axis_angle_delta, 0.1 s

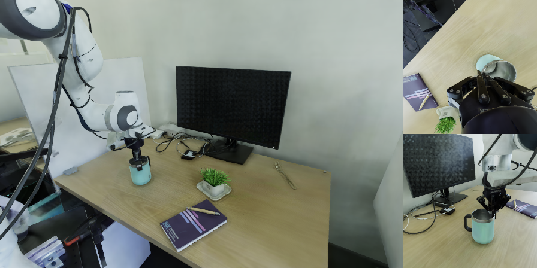R 428 292 97, 1 1 -100, 29 96 1, 6. Camera 209 -501 600, 53 74 -41, 81 -59 -2

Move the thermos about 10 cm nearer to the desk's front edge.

position: -1.6 -0.4 1.0; rotation: -0.50 0.76 0.42 0.8; gripper: 0.0
